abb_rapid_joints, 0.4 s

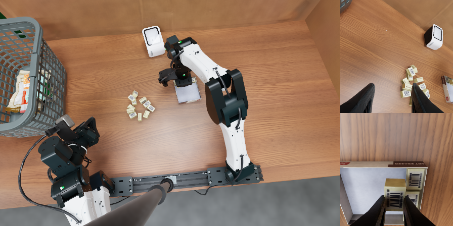R joints 22 133 109 -69 1 -73, 413 -91 52, 1 -3 -100, 100 8 0, 19. L joints 24 22 21 -31 24 -20, 225 268 182, 88 -8 -47, 19 -85 50, 40. Camera 20 -10 824, 32 -2 -95, -9 -100 -1
T_ROB_R: MoveAbsJ [22.0,132.6,109.2,-69.4,1.1,-72.7], vmax, fine, tool0;
T_ROB_R: g_MoveTo 19.0;
T_ROB_L: MoveAbsJ [24.2,21.9,21.1,-30.8,24.2,-20.2], vmax, fine, tool0;
T_ROB_L: g_MoveTo 39.6;

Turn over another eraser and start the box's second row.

T_ROB_R: MoveAbsJ [22.3,133.7,108.8,-68.6,1.2,-73.9], vmax, fine, tool0;
T_ROB_R: g_MoveTo 12.5;
T_ROB_L: MoveAbsJ [24.2,21.9,21.0,-30.5,24.4,-20.1], vmax, fine, tool0;
T_ROB_L: g_MoveTo 40.6;
